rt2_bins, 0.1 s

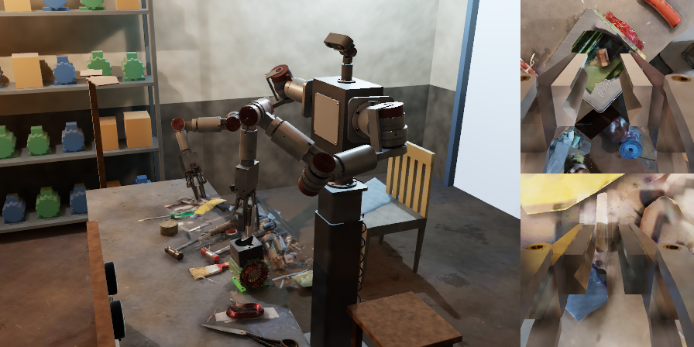R 468 -338 21, -13 54 -83, 97 23 0, 18. L 497 379 209, 4 -4 -100, -70 -71 0, 24. Camera 943 1736 899, -32 -88 -34, -94 35 0

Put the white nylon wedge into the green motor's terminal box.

0 128 128 128 127 127 128 255 128 128 128 128 128 128 176
